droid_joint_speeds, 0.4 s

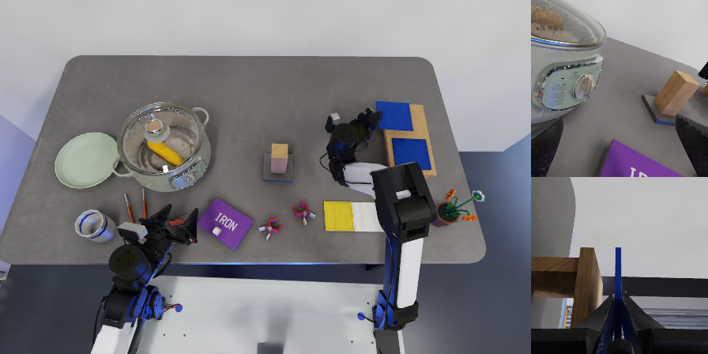R joints 18 126 69 60 63 -91, 529 -299 138, 69 -72 -1, 2 0 100, 5. L joints -10 0 2 -12 11 -23, 224 229 131, 92 -34 -21, -23 -87 43, 88. Camera -2 10 855, 41 1 -91, 4 -100 0

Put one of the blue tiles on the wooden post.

[0.13, -0.52, -0.78, 0.24, -0.85, 0.01, 1.00, 0.00, 0.00, 0.00, 0.00, 0.00, 0.00, 0.00]
